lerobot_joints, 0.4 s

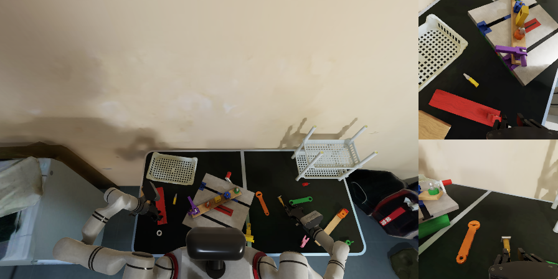R joints -16 91 -84 -57 -60 -58 74, 306 -405 56, 74 37 -55, 46 -89 2, 21. L joints -13 -61 102 106 88 82 -150, 242 264 152, 1 -33 -94, -85 -51 17, 22. Camera -12 21 1329, 50 0 -87, 0 -100 0
{"right_j1.pos": -15.9, "right_j2.pos": 91.4, "right_j3.pos": -83.9, "right_j4.pos": -56.8, "right_j5.pos": -60.0, "right_j6.pos": -57.5, "right_j7.pos": 73.7, "right_grip.pos": 34, "left_j1.pos": -13.4, "left_j2.pos": -61.3, "left_j3.pos": 102.3, "left_j4.pos": 105.8, "left_j5.pos": 88.1, "left_j6.pos": 81.7, "left_j7.pos": -149.8, "left_grip.pos": 36}

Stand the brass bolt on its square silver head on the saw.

{"right_j1.pos": -13.7, "right_j2.pos": 93.6, "right_j3.pos": -83.1, "right_j4.pos": -51.9, "right_j5.pos": -59.2, "right_j6.pos": -58.4, "right_j7.pos": 70.1, "right_grip.pos": 36, "left_j1.pos": -13.4, "left_j2.pos": -61.3, "left_j3.pos": 102.3, "left_j4.pos": 105.8, "left_j5.pos": 88.1, "left_j6.pos": 81.7, "left_j7.pos": -149.8, "left_grip.pos": 34}
